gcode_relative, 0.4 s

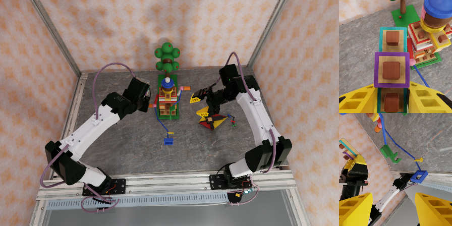R 255 -132 290, 6 78 -62, -53 -51 -68, 53. L 328 107 256, 67 -11 -74, -29 -95 -12, 31. Camera -175 4 956, 52 -3 -85, -5 -100 0

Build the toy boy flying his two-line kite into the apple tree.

T1 G91 G1 X-9.5 Y23.1 Z21.9 A7.6 B12.4 C0.3 S53.3
T2 G91 G1 X-31.8 Y-26.5 Z13.0 A3.9 B-4.7 C-14.1 S0.0
